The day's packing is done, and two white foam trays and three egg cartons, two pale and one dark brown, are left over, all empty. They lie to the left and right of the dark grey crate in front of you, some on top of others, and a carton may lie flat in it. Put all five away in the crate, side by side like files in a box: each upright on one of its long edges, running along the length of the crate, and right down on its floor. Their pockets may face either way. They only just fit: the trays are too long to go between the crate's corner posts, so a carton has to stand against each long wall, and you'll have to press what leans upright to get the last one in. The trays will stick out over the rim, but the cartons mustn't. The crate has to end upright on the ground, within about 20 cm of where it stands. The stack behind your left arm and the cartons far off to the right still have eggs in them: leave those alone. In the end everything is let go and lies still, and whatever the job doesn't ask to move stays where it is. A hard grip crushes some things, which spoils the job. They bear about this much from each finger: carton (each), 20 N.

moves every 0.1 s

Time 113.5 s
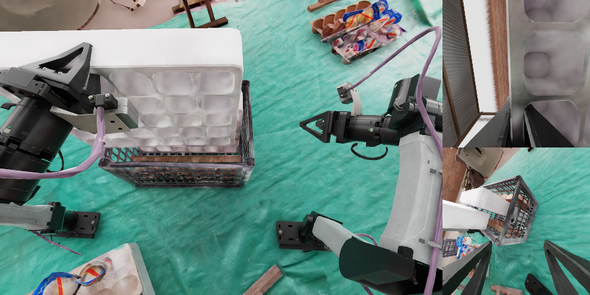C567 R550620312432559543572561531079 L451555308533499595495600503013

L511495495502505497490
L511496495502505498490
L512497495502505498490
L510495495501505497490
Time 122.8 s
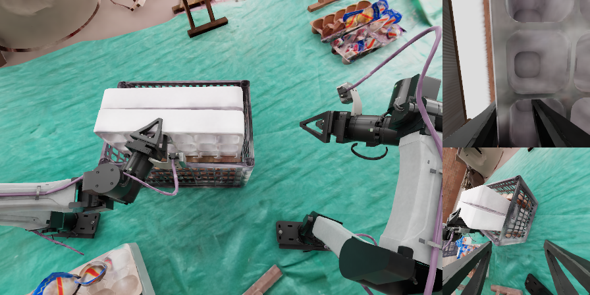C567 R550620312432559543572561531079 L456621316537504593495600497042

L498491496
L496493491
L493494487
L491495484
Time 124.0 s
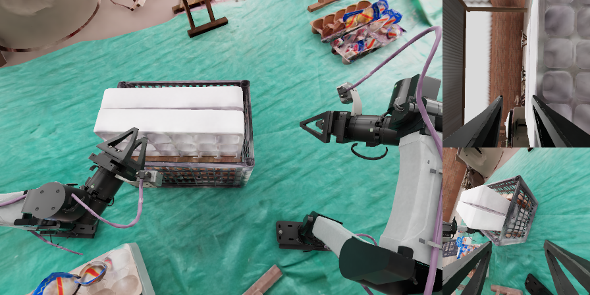C567 R550620312432559543572561531079 L449607302547501588500600499042

L504511494500505505500
L506512495500504505500
L504510495500503503500
L504509496500502503500
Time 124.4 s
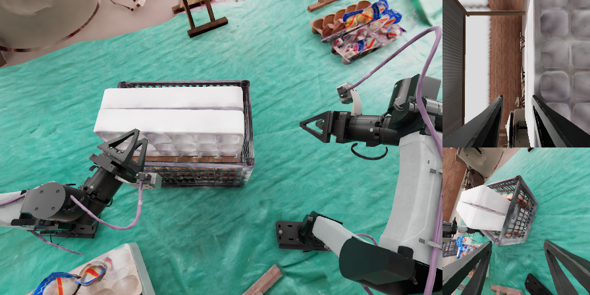C567 R550620312432559543572561531079 L449608302549502587498600499042

L503509496
L502508498
L502506499
L501503500
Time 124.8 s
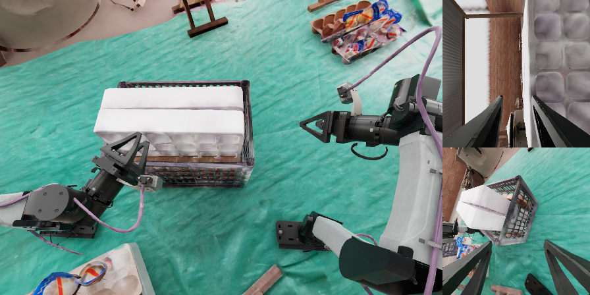C567 R550620312432559543572561531079 L450610301550503586496600499042

hold
hold
hold
hold
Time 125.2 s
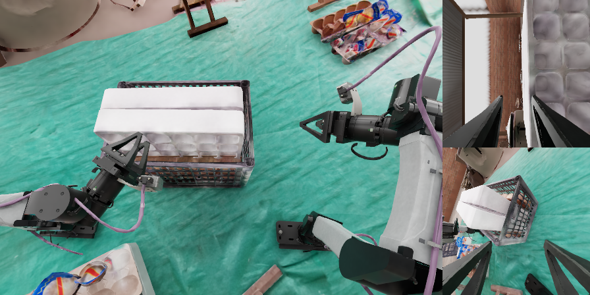C567 R550620312432559543572561531079 L450610301550503586495600499042

hold
hold
hold
hold
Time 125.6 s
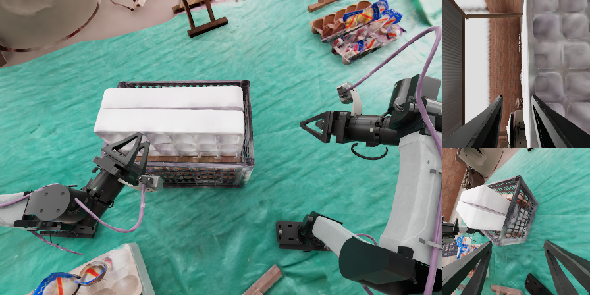C567 R550620312432559543572561531079 L450610301550503586495600499042

hold
hold
hold
hold
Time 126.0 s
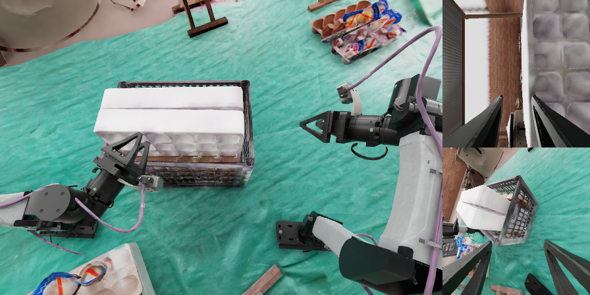C567 R550620312432559543572561531079 L450610301550503586495600499042

done
